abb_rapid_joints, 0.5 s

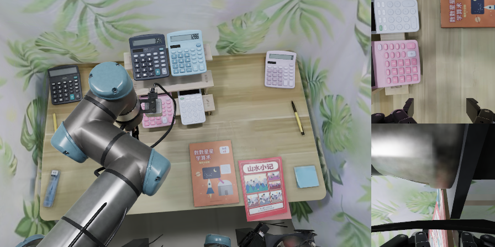R joints 166 -53 142 -89 -145 90, 108 -220 10, 66 -75 0, 0 0 -100, 38. L joints 53 -94 114 -109 -89 -126, 433 156 182, -1 3 -100, -100 2 1, 79. Camera 192 27 922, 31 -3 -95, -9 -100 0
T_ROB_R: MoveAbsJ [166.3,-52.8,142.1,-89.2,-144.8,90.3], vmax, fine, tool0;
T_ROB_R: g_MoveTo 37.6;
T_ROB_L: MoveAbsJ [53.4,-93.8,113.9,-109.2,-89.0,-125.5], vmax, fine, tool0;
T_ROB_L: g_MoveTo 78.7;

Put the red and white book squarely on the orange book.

T_ROB_R: MoveAbsJ [159.0,-51.9,144.3,-92.4,-151.9,90.3], vmax, fine, tool0;
T_ROB_R: g_MoveTo 37.0;
T_ROB_L: g_MoveTo 79.1;
